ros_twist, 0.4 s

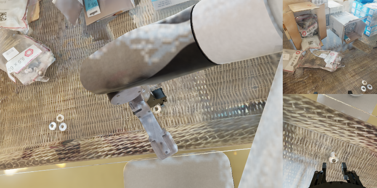R 284 -62 39, 0 0 -100, -36 93 0, 35. L 261 436 222, 75 -32 -58, -40 -92 0, 69. Camera 113 -215 711, 29 25 -92, -7 -96 -28

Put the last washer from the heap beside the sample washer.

right_twist: {linear: {x: -0.001, y: 0.003, z: -0.047}, angular: {x: 0.00, y: 0.00, z: 0.00}}
right_gripper: {position: 0.035}
left_twist: {linear: {x: 0.000, y: 0.000, z: 0.000}, angular: {x: 0.00, y: 0.00, z: 0.00}}
left_gripper: {position: 0.069}
